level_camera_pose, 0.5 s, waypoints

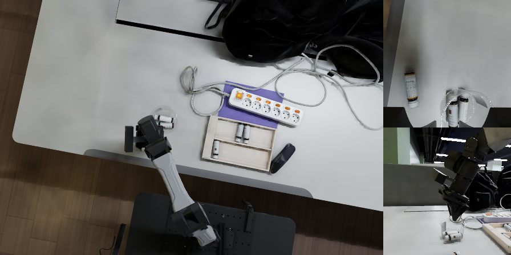R -156 1376 77, -38 89 24, 6 -23 97, 32. Camera 1508, -1 100 7, 100 1 0
R461844269462589524506477597032

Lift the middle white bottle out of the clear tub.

R478848283476591534524472593031
